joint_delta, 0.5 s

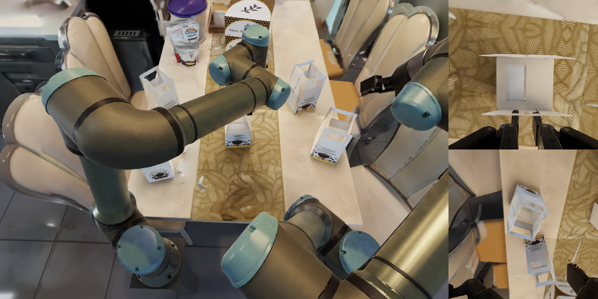R joints 45 -127 111 -96 -70 -40, 378 -346 410, 48 2 -88, 0 100 2, 88. L joints 47 -76 94 -108 -91 43, 510 -10 183, 0 0 -100, 100 9 0, 19. Camera -146 49 942, 53 3 -85, 3 -100 -2

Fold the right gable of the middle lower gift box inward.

L519489545466500519501
